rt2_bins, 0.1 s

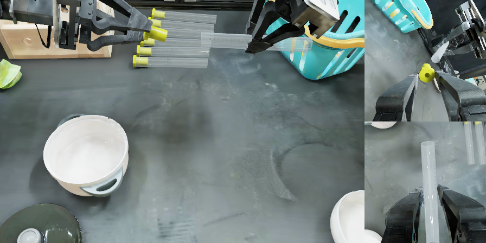R 73 -96 172, 6 48 -88, 100 -9 2, 18. L 86 50 176, 19 -95 -26, -48 -32 82, 22. Camera -266 1 426, 62 -2 -78, 0 -100 2

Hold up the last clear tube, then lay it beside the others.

0 129 126 130 128 128 135 255 127 125 129 124 127 127 255
